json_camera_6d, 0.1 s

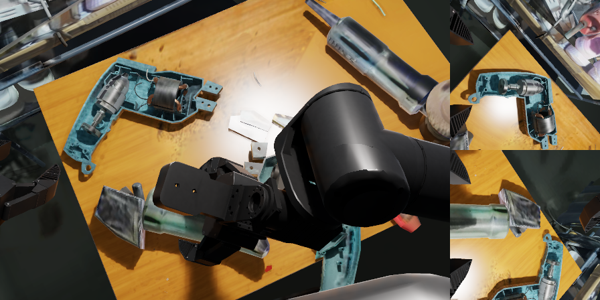R -45 84 776, -49 9 86, 23 -94 23, 86. L -278 14 807, 26 -35 90, 90 42 -10, 73. Camera 905, 0 -24 -97
{"right": {"position": [-0.045, 0.084, 0.776], "rotation": [-0.837, -0.316, -0.447, 0.234, -0.945, 0.229], "gripper": 0.086}, "left": {"position": [-0.278, 0.014, 0.807], "rotation": [0.342, -0.836, -0.429, 0.902, 0.420, -0.098], "gripper": 0.073}}

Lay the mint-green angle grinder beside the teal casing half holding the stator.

{"right": {"position": [-0.039, 0.088, 0.782], "rotation": [-0.848, -0.313, -0.428, 0.232, -0.945, 0.232], "gripper": 0.086}, "left": {"position": [-0.278, 0.014, 0.807], "rotation": [0.342, -0.836, -0.430, 0.902, 0.420, -0.098], "gripper": 0.074}}
